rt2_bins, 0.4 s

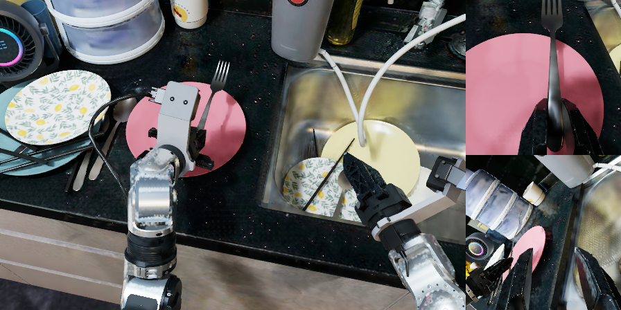R 440 3 123, 71 70 -7, 45 -53 -72, 40. L 411 261 70, 86 14 -48, 16 -99 1, 14. Camera 74 11 618, 49 27 -83, 48 -88 0

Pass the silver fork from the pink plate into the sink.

0 116 134 136 157 163 158 125 116 82 135 128 115 57 255
